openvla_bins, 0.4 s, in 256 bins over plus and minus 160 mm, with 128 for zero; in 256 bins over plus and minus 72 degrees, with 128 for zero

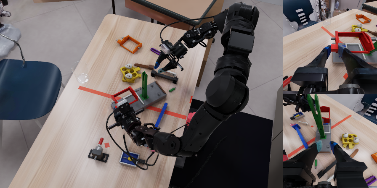R 75 -112 1274, -74 66 16, -53 -71 46, 23. L -98 60 1207, -50 -49 72, 85 -45 28, 19. Camera 1151, 0 -54 -84

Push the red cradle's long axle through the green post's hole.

128 128 128 128 128 128 64 129 129 128 128 128 128 0
